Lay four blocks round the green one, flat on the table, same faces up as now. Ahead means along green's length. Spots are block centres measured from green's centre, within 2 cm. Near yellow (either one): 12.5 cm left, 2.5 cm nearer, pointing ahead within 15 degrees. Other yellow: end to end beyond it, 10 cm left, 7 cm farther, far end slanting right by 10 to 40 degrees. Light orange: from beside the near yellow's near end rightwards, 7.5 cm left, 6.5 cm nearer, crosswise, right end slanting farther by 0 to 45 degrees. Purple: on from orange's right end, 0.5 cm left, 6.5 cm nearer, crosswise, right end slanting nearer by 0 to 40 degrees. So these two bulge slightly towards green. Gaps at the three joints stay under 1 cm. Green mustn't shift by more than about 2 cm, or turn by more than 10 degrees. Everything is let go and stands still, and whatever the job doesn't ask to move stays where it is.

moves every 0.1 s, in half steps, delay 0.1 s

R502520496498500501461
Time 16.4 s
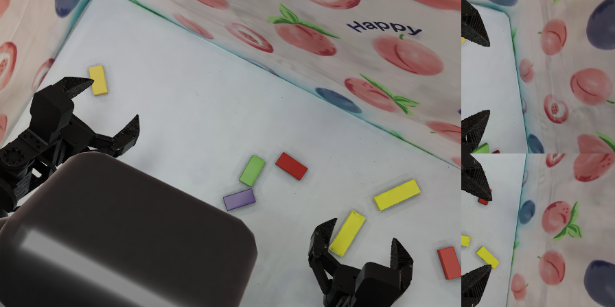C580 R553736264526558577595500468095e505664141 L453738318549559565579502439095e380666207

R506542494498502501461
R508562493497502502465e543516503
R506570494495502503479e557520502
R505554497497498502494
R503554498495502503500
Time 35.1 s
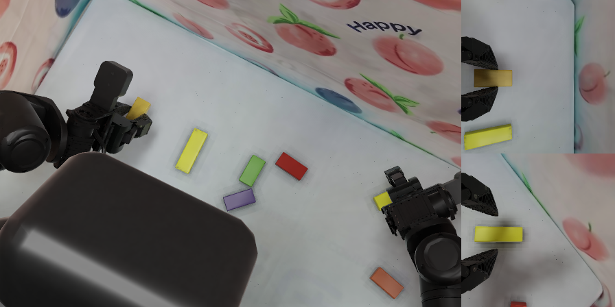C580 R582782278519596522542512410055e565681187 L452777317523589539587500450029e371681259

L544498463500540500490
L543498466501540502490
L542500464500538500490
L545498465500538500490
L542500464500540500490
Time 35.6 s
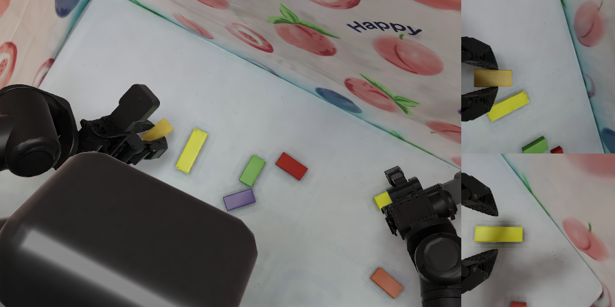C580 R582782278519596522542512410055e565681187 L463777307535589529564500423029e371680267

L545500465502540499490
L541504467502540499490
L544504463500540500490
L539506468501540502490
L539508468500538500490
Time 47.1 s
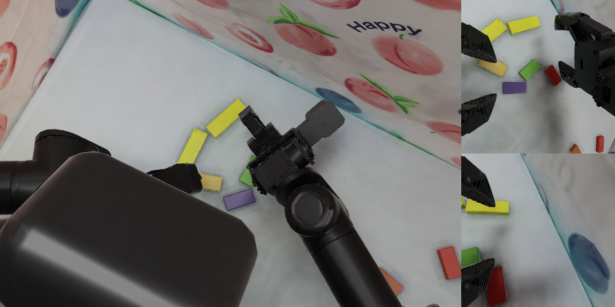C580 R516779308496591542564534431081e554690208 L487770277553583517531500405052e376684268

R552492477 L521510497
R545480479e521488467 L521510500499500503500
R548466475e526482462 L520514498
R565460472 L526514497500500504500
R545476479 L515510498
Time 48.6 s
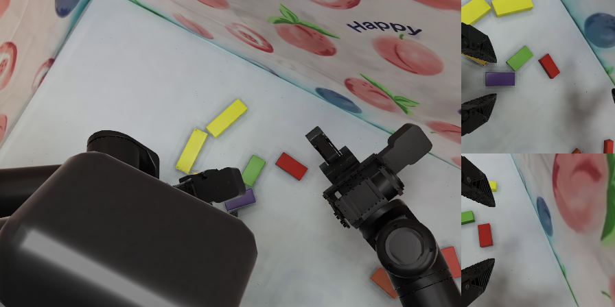C580 R544762295496591541564534431081e573676191 L499778276546588515531500405052e393694266

L509508499499500503500
L506510499
L507512500499500503500
L506512499
L506510499
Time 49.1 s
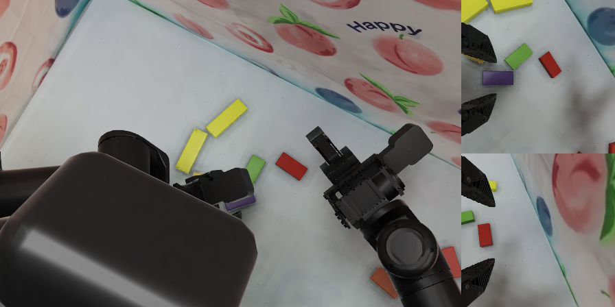C580 R544762295496591542564534431081e573675191 L500780276544589515531500405052e397695265

L503508498
L503504501
hold
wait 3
L500518500
L498536501
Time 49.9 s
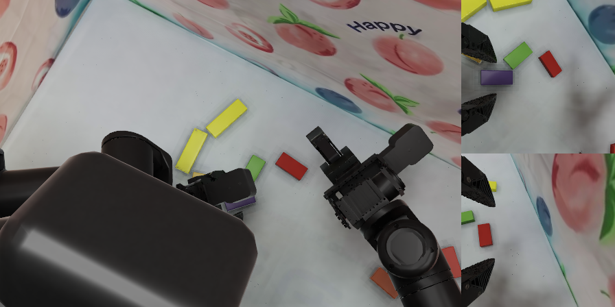C580 R544762295496591542564534431081e573675191 L501782276544589514531500405052e398695266

L496540500
L497534499
L500524500
L497518499
L500510500501500502465
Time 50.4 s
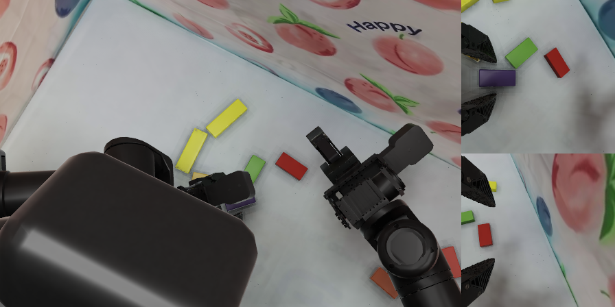C580 R544762295496591542564534431081e573675191 L501789276544589514531500405052e399696266

L500504500499500503465
L500500500500500500472
L499500503500500500489
L497496502500500500489
L496492500500500500489
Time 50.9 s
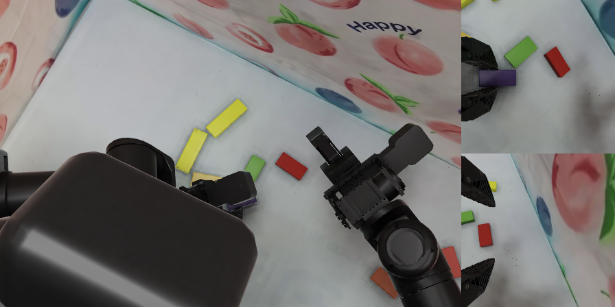C580 R544762295496591542564534431081e573675191 L501790275543589514531500405029e400696266

L499480503
L499474503
L500468504
L499466503
L499478503
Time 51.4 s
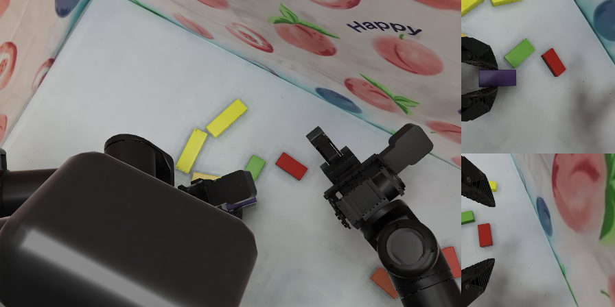C580 R544762295496591542564534431081e573675191 L501785275543589514531500405029e399696266

L499492503
L497500502
L497500502
hold
hold
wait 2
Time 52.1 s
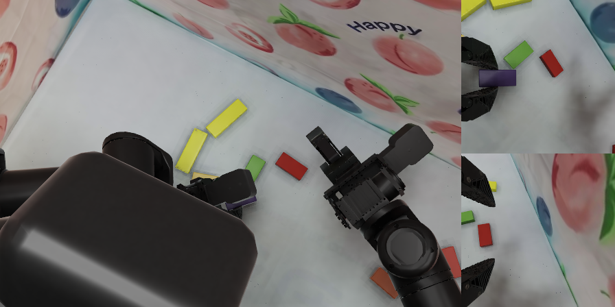C580 R544762295496591542564534431081e573675191 L501783275543589514531500405029e398695267

hold
L498498501500506500490
L498496501500514500490
L499496503501526502490
L500496504501534502490
L501498509502538499490
L498500508502538499490
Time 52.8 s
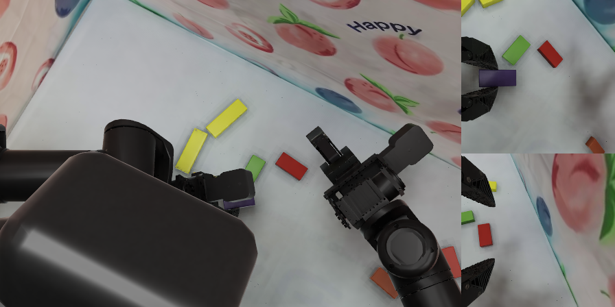C580 R544762295496591542564534431081e573675191 L500782275545589505512499401029e398693275

L497502506503538501490
L498502508503538501490
L498504508502538499490
L496506509503538501490
L493508508503540501490
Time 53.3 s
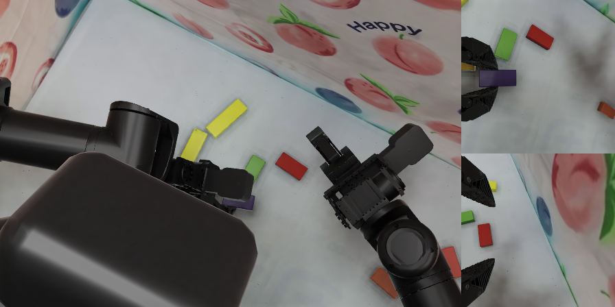C580 R544762295496591542564534431081e573675191 L500782275545589489478499402029e399687291

L497504506503540501490
L493508508503538501490
L497506506502538499490
L493508508503538501490
L496508509503538501490
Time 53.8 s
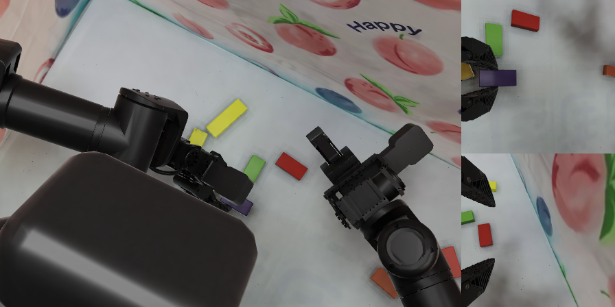C580 R544762295496591542564534431081e573675191 L499783275539589475446500416029e404682302

L499508505503534501490
L499508505503528501490
L499510503501518502490e513500502
L499512503501508502490
L502514499
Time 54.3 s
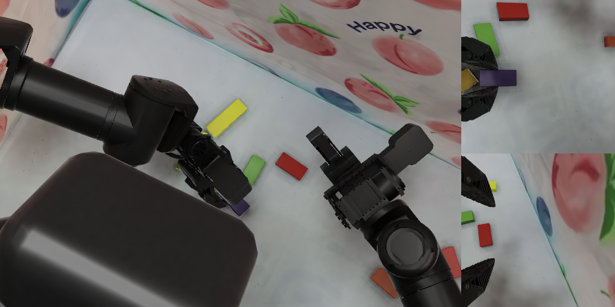C580 R544762295496591542564534431081e573675191 L499785276531589468428500431029e408679306

L501516497
L500512500
L499512498
L501514497
L501514497
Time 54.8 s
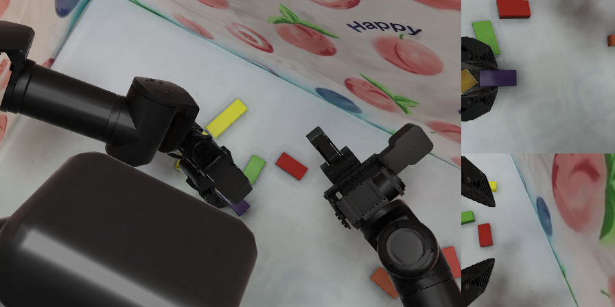C580 R544762295496591542564534431081e573675191 L499788276531589468428500431029e409680305

L499512498
L499508498
L498506497
L500502496
hold
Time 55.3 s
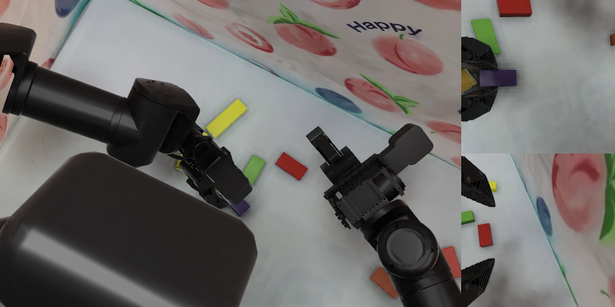C580 R544762295496591542564534431081e573675191 L499790276531589468428500431029e410681304

hold
hold
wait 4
L501500502500500500514
L501500502500500500511
L500500500500500500509
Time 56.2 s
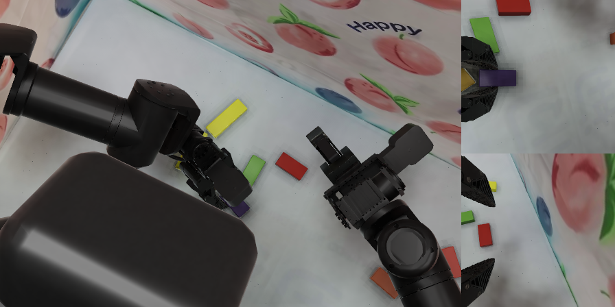C580 R544762295496591542564534431081e573675191 L499790276531589468428500431033e410681304

hold
L500482500
L499464503
L483460526
L469468550
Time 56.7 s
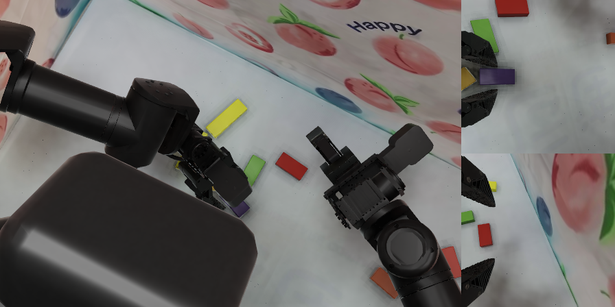C580 R544762295496591542564534431081e573675191 L498786276531589467427500431039e408679306

L472480551
L472484548500498500540
L466484554499500498540
L456488569502498499532
L471494549503498501514
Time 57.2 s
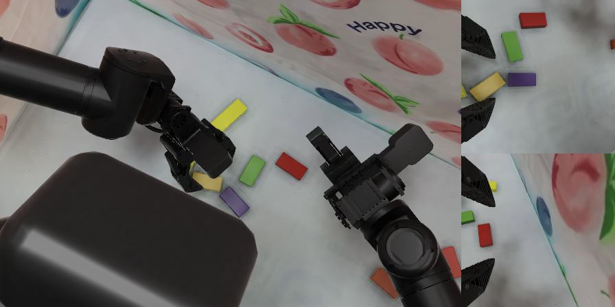C580 R544762295496591542564534431081e573675191 L490781288531589467427500431070e400673309

L471494546
L465492552
L454494573e467482498
L471496549e477490497
L471494546
